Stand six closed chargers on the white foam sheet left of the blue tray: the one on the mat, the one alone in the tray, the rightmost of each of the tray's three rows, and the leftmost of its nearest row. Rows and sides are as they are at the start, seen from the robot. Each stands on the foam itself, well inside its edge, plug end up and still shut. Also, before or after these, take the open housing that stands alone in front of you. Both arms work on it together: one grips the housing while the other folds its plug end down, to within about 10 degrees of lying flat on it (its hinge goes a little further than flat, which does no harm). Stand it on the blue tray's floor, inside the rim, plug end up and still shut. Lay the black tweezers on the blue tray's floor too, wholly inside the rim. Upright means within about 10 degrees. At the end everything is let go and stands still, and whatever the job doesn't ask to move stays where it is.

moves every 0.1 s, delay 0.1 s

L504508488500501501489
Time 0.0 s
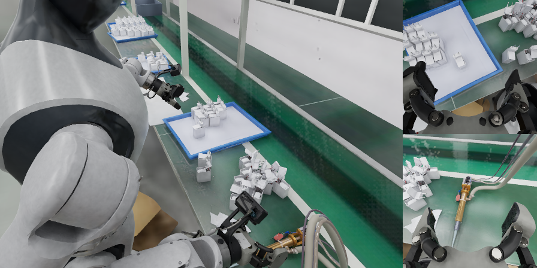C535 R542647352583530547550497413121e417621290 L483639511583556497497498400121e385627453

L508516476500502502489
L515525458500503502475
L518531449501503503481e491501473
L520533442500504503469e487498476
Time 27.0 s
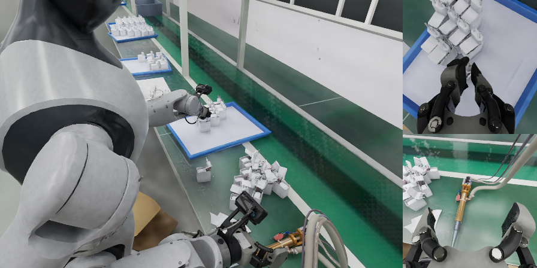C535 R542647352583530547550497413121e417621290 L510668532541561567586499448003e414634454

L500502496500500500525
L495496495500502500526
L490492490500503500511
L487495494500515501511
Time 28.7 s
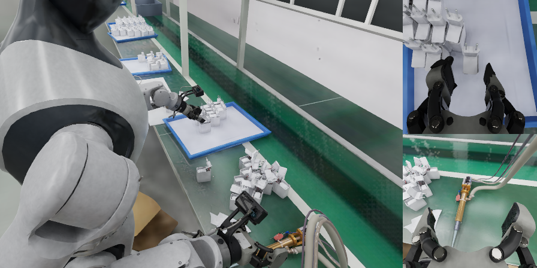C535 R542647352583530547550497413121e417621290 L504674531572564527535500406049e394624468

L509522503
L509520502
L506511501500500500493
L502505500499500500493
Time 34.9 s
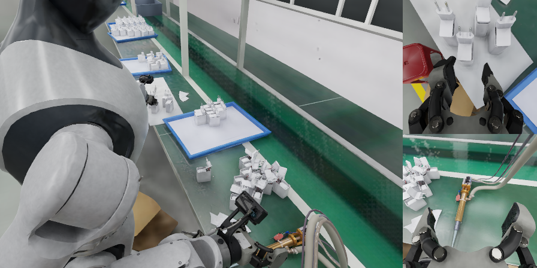C535 R542647352583530547550497413121e417621290 L438672573520564574596500474035e386626458

L534492473500507500485
L548491471500511499494
L557490471501512499500
L559490472501511499500
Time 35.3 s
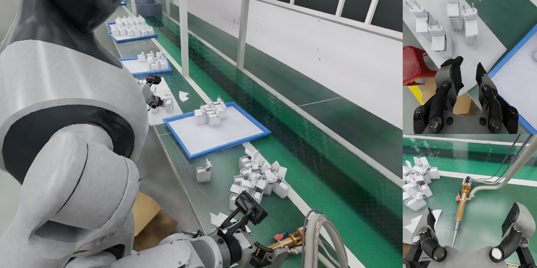C535 R542647352583530547550497413121e417621290 L451670563528564572593500464021e386627455

L562490473501511499500
L562489475501511499500
L563489477501510499500
L563488478501510499500
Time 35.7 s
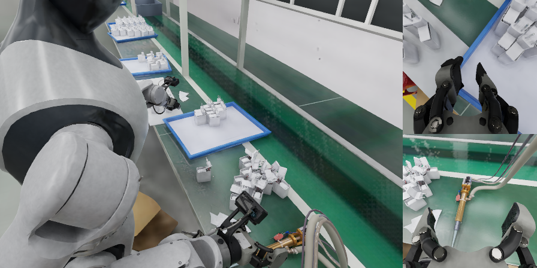C535 R542647352583530547550497413121e417621290 L478666551539563567586500449020e393629457

L564489479501511499500
L563491480501510499500
L560492482500510500500
L558492483500509500500
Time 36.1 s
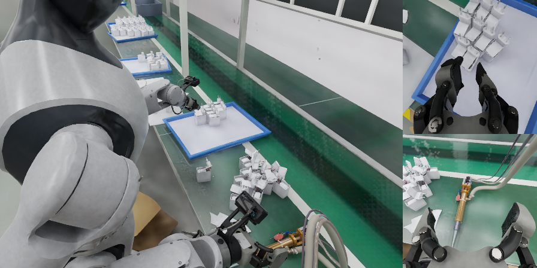C535 R542647352583530547550497413121e417621290 L503663542549562561578500437020e403630462

L543492489501507499500
L531495491501505499500
L514499496
L505499498
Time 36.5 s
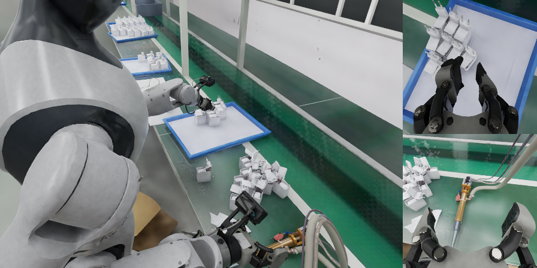C535 R542647352583530547550497413121e417621290 L516661538554561558573500432020e411630464

hold
hold
L504506505
L509513510499499500500
L511515511
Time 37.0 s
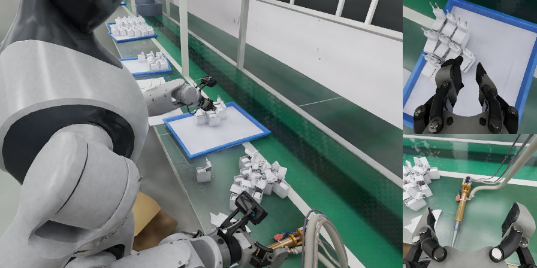C535 R542647352583530547550497413121e417621290 L517663540554561558573500432020e414629465

L511513510
L509511509
L508510508
L505506505500500500494
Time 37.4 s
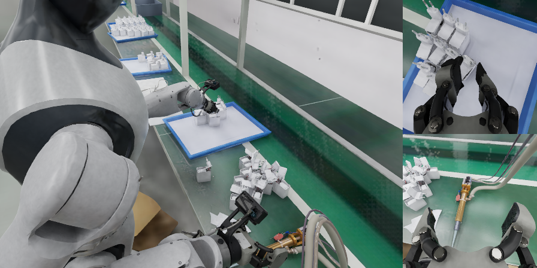C535 R542647352583530547550497413121e417621290 L521668544553562558573500432020e419629466

L503502502500500500494
L502501500500500500482
L501500500500500500484
L503499494500496500493
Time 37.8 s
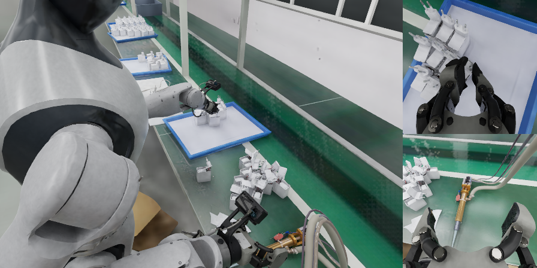C535 R542647352583530547550497413121e417621290 L522669544553562558574500432004e421629465

L505498488500492500500
L511498479499490500500
L514497475499488499500
L514498476500489498497
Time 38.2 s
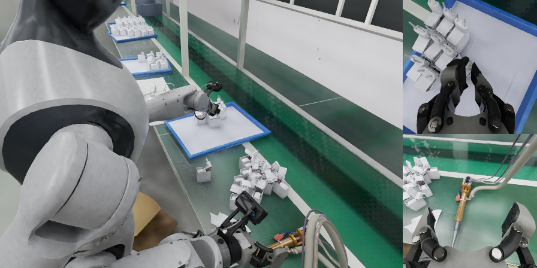C535 R542647352583530547550497413121e417621290 L523669538543562566584500445004e425630462

L512499481500492498497
L506500491500496499525
L503500497500499500525
L495496495500501500526
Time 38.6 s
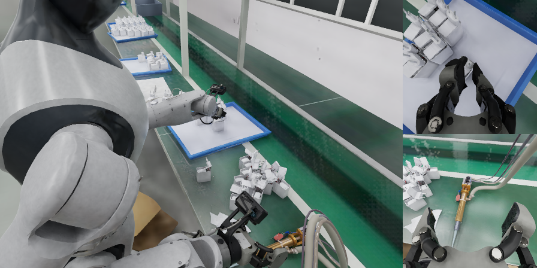C535 R542647352583530547550497413121e417621290 L526668534539561569587499451024e428631458

L491492490500502500511
L490494493500514501510
L492499498499526501507
L485502506499529502510
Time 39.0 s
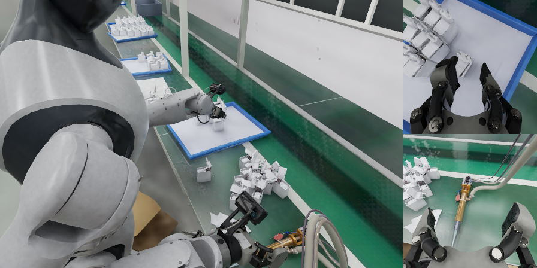C535 R542647352583530547550497413121e417621290 L525667530553563558574499433038e420631461

L484502508500529502507
L485502509500526501508
L486504509500522502505
L490503507500511502500
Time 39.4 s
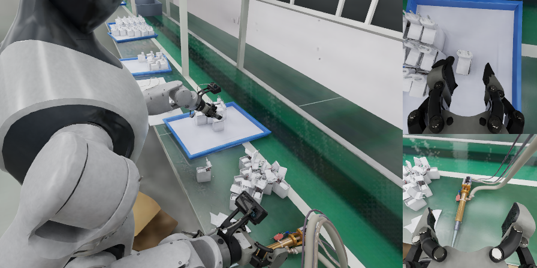C535 R542647352583530547550497413121e417621290 L521668531570564532542499409048e409627469

L495501506
Le502502497
hold
hold
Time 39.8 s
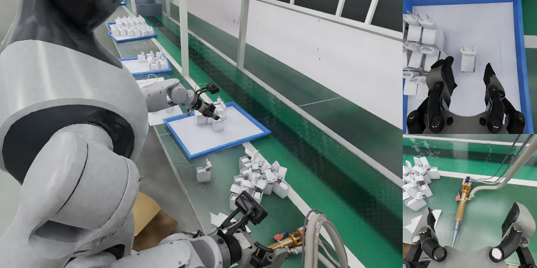C535 R542647352583530547550497413121e417621290 L519669532570565531540500408048e408626471

hold
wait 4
L502508504
L504517508500502499500
L507523506
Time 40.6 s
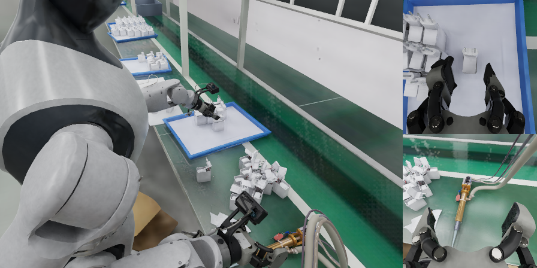C535 R542647352583530547550497413121e417621290 L520671534571564530539500408048e410626471

L508525505
L510521502
L509519502
L505511501500500500493
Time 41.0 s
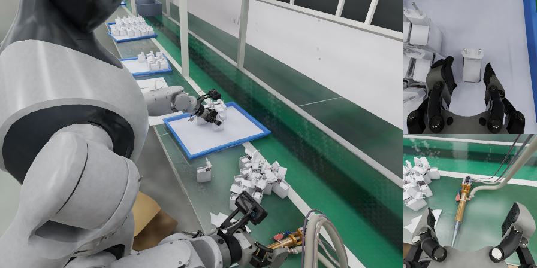C535 R542647352583530547550497413121e417621290 L523679536571564530539500408048e414626472

L502505499500500501493
L501501499500500500468
L501500499500500500472
L500500499500500500482
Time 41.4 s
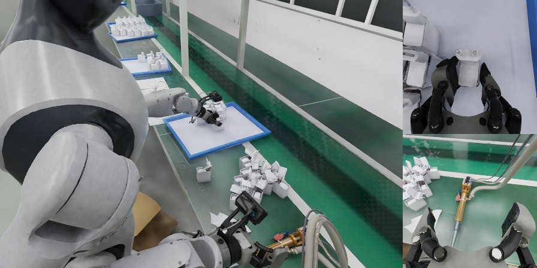C535 R542647352583530547550497413121e417621290 L524681536571564530539500408033e416626472

L500499499500500500483
L500486500500500500483
L500474500
L501469502
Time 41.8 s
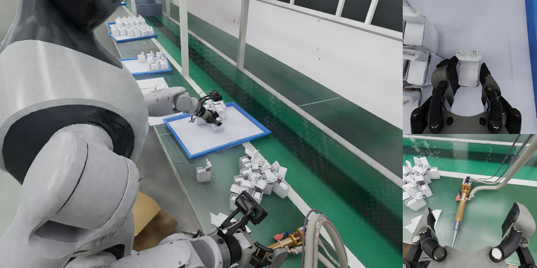C535 R542647352583530547550497413121e417621290 L524677535570565529539499408033e415625472

L501473501
L500485500
L501493500
L499499500
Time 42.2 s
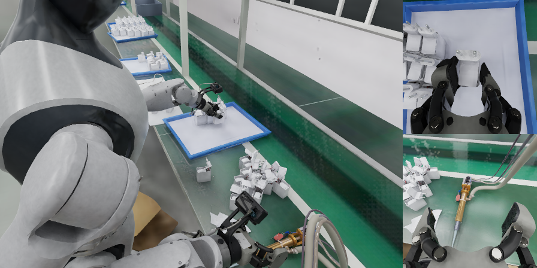C535 R542647352583530547550497413121e417621290 L524670536571564530539500408033e414625473

hold
hold
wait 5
L486495498500496500490
L472491496500491500490
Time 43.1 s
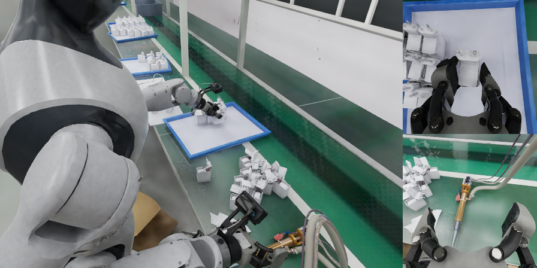C535 R542647352583530547550497413121e417621290 L522669536570564532541500409033e410625471

L455487493500486500490
L444484491500483500490
L437486498500482500490
L435489506500481500490
